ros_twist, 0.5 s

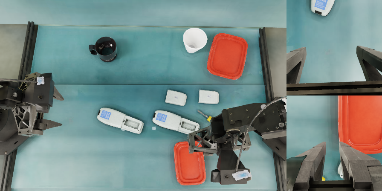R -82 -186 94, -22 -4 -98, -7 100 -2, 17. L 10 240 157, 2 -46 -89, -100 -4 0, 66. Camera -144 7 835, 29 1 -96, 2 -100 0

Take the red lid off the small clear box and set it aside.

right_twist: {linear: {x: -0.036, y: 0.016, z: -0.006}, angular: {x: 0.00, y: 0.00, z: 0.00}}
right_gripper: {position: 0.018}
left_twist: {linear: {x: 0.000, y: 0.000, z: 0.000}, angular: {x: 0.00, y: 0.00, z: 0.00}}
left_gripper: {position: 0.067}
